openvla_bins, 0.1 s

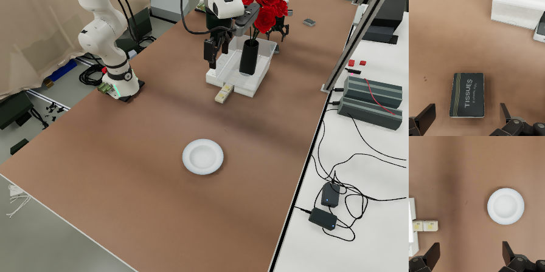R 48 -247 723, 5 60 80, -48 72 -50, 88. L 465 -623 1448, -6 94 34, -99 -8 7, 88. Camera 872, -2 -58 -81

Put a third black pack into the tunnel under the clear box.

128 128 128 128 128 128 254 128 129 129 128 128 128 255
